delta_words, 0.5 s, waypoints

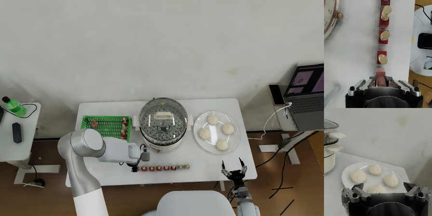R 409 1174 326, -1 32 95, 96 -25 10, 90. L -141 1301 304, 0 100 -1, 8 -1 -100, 21. Camera 1348, 1 87 49, 100 -1 0

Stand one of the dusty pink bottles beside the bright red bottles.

L right 1 down 16 tipaway 0 close 5
